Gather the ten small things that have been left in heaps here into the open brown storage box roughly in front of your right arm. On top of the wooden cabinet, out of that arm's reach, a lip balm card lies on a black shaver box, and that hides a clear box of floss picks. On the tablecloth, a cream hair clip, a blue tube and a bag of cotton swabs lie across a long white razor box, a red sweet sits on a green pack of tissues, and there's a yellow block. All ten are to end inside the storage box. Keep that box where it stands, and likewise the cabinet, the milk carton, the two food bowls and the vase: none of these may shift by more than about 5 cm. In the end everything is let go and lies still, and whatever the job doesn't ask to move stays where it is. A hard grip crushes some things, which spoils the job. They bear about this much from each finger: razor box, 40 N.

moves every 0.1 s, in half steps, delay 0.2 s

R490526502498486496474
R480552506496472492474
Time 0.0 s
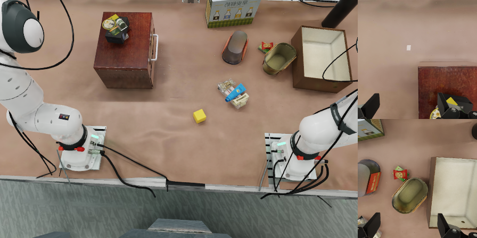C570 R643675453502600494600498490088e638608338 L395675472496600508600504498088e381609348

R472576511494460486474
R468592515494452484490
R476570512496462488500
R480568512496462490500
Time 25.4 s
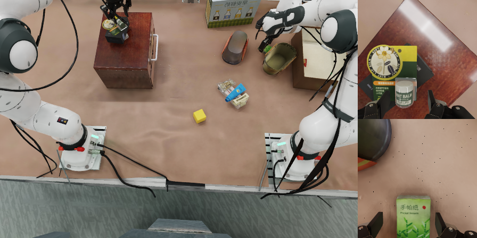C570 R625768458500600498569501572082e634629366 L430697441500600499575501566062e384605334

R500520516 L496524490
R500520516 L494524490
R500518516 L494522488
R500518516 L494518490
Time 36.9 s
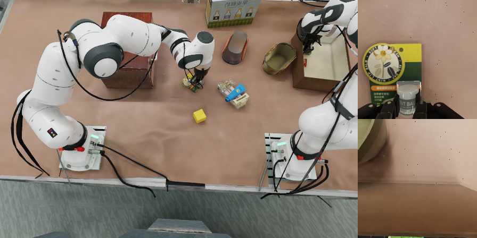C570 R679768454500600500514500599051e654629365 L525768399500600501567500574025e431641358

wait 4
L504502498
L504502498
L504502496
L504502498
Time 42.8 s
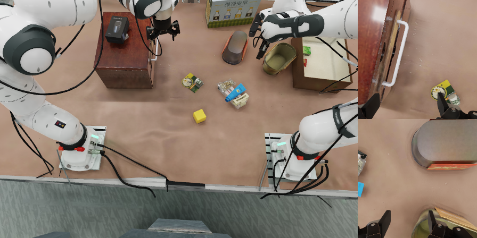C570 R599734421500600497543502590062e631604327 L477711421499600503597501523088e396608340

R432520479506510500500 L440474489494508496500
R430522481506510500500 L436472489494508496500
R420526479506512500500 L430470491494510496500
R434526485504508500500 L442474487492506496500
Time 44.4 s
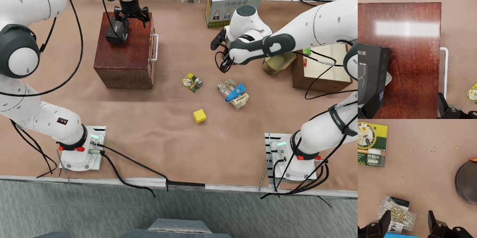C570 R557742405501600498560501580062e622608334 L444701435497600503600503498088e387605333

R418528497504508502500 L450474489494508494500
R416528498504508502500 L448472491494510494500
R410528496504508500500 L444472495494510494500
R420526497504506500500 L454474493494508494500
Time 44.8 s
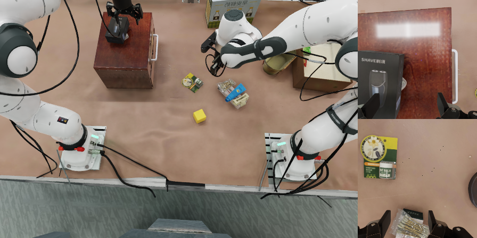C570 R546744402500600498564501577062e618611338 L436699438497600502600503492088e385604332

R426528497504506500500 L460476491494506494500
R438526501 L468478489494506494500
R448524503 L474478488494506494500
R454522505 L476480488496504494500
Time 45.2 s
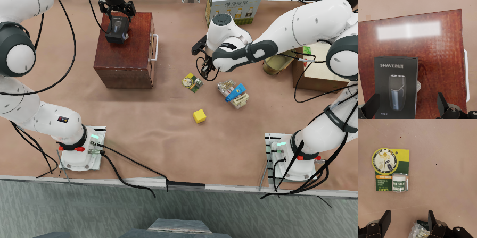C570 R535747400500600499566501575062e614613341 L429698440497600502599503487088e384604332

R462520505 L480480488496502494500
R468518505504502500500 L484480486496502494500
R472518507 L488480486496502494500
R474516506 L488480484496502494500
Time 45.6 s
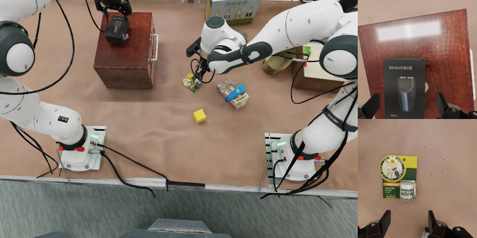C570 R530748398499600499567501574062e611615343 L425697441497600502599503485088e384604332

R474516506 L488480486496502494500
R472516507 L488480486496502494500
R478516508 L492480484496500494500
R484514508 L496482482496498494500
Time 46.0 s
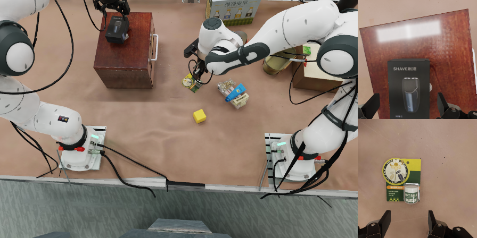C570 R527749398499600499567502574062e610616344 L423697442497600502598503483088e383604332

R490512510 L500482482496498494500
R492512512 L500482480496498494500
R492510512 L500482480496498494500
R492510510 L502484482496498494500
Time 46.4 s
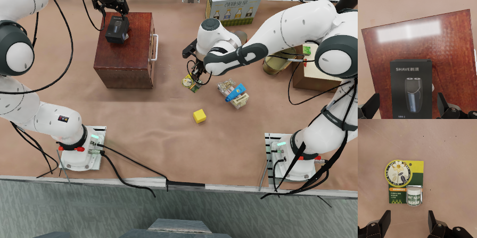C570 R526750398499600499567502574062e609617344 L422697442497600502598503483088e383604331

R492510508 L504488486496500494500
R494508504 L504496492
R496506504 L504502496
L504506500
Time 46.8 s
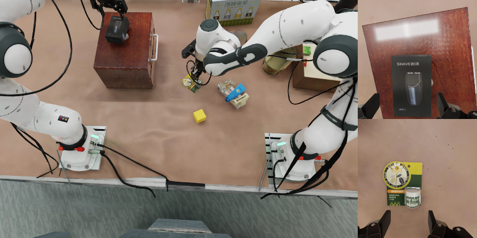C570 R525751399500600500567500574062e609618345 L422694440500600500599500483088e382604330

L504506500
L504506500
L502506500
L502506502
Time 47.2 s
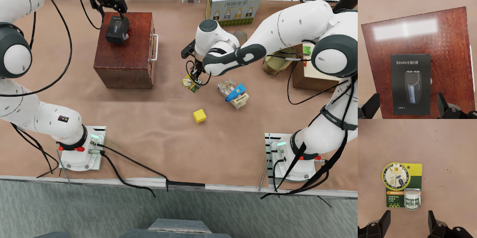C570 R525751399500600500567500574062e608618346 L423694439500600500598500483088e382603330

L502506502
L500506502
L500504504
L500504504
R502498498 L500502504
R502498498 L502500504
R502498496 L502498504
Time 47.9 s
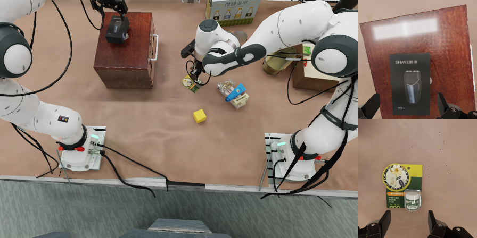C570 R525751399500600500567500574062e608618346 L422695439500600499599500483088e382604330

R502498498 L502498504
R502498498 L502498504
R502498498 L500498504
R502498498 L500498504
R498522504 L500520504
R494546510500502500500 L500540504502498500500
R494546510 L500540502
R492560508 L498554498
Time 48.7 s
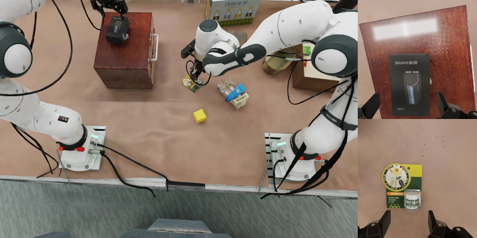C570 R525752400500600501567499574062e608619346 L423696440501600500598499483088e383604330

R492562508 L498556496
R492552508 L498548494
R492548508 L496544492
R490542508 L496536492
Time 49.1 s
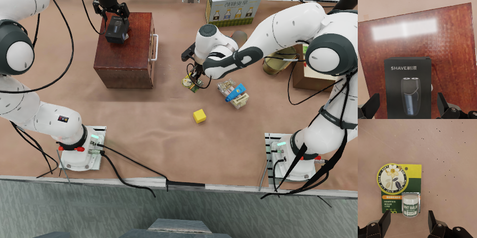C570 R525759400500600501568500574062e606622349 L423703441501600500598499483088e383604332

R490536508 L496532492
R490534508 L496528494
R490530508 L496526494
R490526510 L496522494
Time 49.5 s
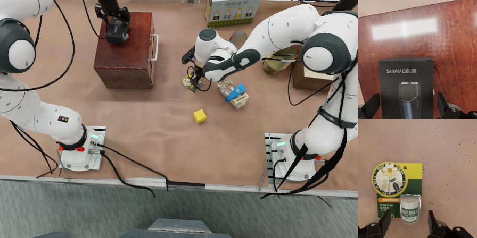C570 R526764399500600501568500574062e604624351 L423708440501600500598499483088e383604334

R492524508 L496520492
R494526508 L496520492
R494524506 L496520492
R494520506 L496516492
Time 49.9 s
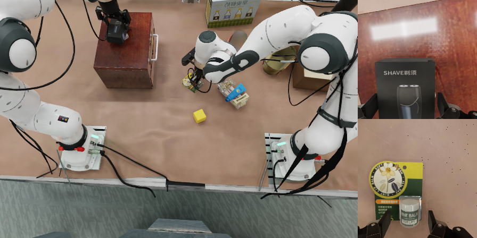C570 R526766399500600501568500574062e604625352 L423710440501600500598499483088e383605334

R494516506 L496512492
R494512506 L496508494
R494512508 L496506494
R492510508 L496504494
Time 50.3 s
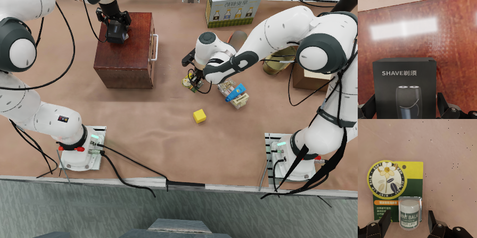C570 R526768399500600500568500574062e603626352 L423712440501600499598499483088e383605334

R492508506 L496504494
R494506504 L496504494
R496502502 L498502496
L498500496
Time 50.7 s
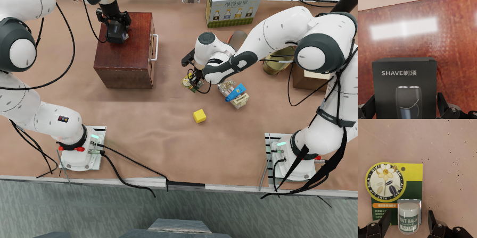C570 R525769400500600500568500573062e603627353 L423712440501600500598499483088e383605334

L498498498
R504496500 L496496498
R504498498 L496496498
R504498498 L496496498
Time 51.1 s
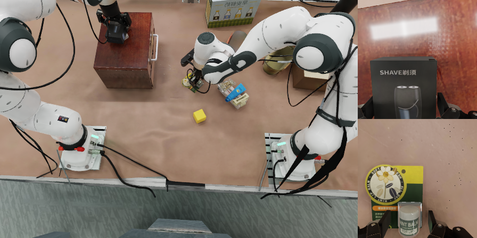C570 R525769400499600500568500573062e602627353 L423713439501600500599499484088e383605334

R504498498 L496496498
R504498498 L496496498
R504498498 L496496498
R504498498 L496498498
R504498498
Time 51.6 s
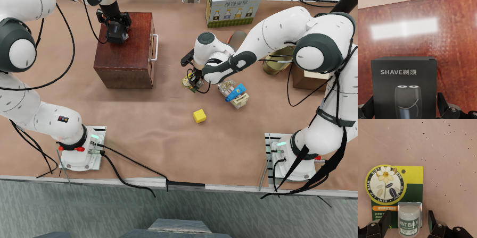C570 R525769400499600500568500573062e602627353 L423712439501600500599499484088e383605334

R504498498
R504498498
R504498498
R504498498
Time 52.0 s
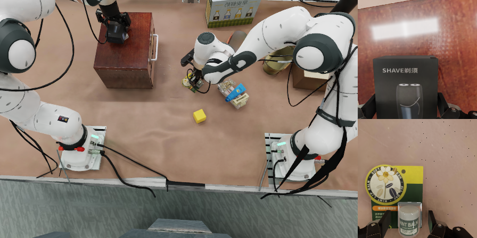C570 R525769400500600500568500573062e602627353 L422712439500600500599500484088e383604333

R504498498
R504498498
R504498498
R502498498500500498460 L500500502500500500460
R502496498500500498460 L500500502500500500460
R502496500500500500460 L500500502500500500460
R500496500500500500460 L500502500498500500460
R500496500500500500470 L500504502498500500460
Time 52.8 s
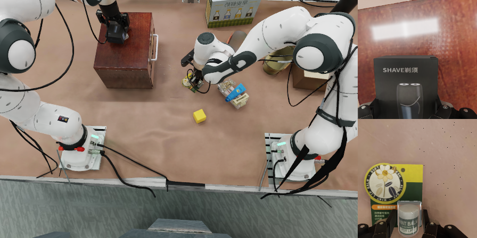C570 R525770400500600500568500573030e602627353 L422712439500600501599500484073e383604333

R500498500500500500475 L500504502498500500460
R500498500500500500475 L500504502498500500460
R500500498500500500475
hold
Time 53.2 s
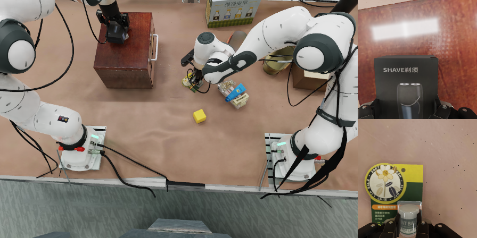C570 R525769400500600500568500574025e603626352 L422712439500600501599500484073e383604333

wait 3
R502466502500498500490 L500484502
R506434502500496500490 L500464500498496500490
R534400505500492500490 L512438498498490500490
R562376507498488502490 L524412500500486500490
R584390506496486504490 L542410497502484498490
R596412508496486504490 L554418491504486498490
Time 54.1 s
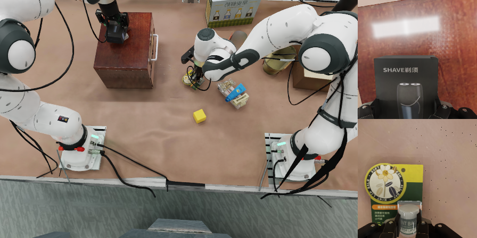C570 R527759402502600502566497575025e606622348 L423709438499600498599501487073e383604333

R596436504496486504490 L560430483504486498490
R570462497494490504490 L550446483504490498490
R566470497494490504490 L552456481502490498490
R566472501494488504490 L556462481502488498490
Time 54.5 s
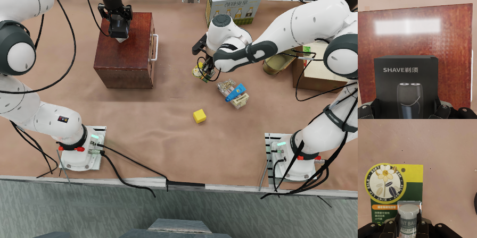C570 R543746404502600502562497578025e616612340 L430701437499600499600501495073e384604332

R574468507494488504490 L564466479502486496490
R560472507496490504490 L556468483502490496490
R564470507496490504490 L558474483502490496490
R568472507498488506490 L562480485502490496490
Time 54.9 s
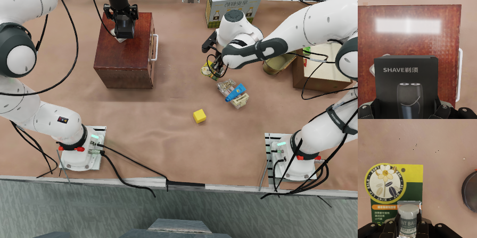C570 R554743406503600501559498581025e621609335 L438699435498600500600502501073e385604332

R578470509496488506490 L568484483500488496490
R564474509498490506490 L560484489500490496490
R568474511498490506490 L564488491500490496490
R572476511498488506490 L566492493500488496490
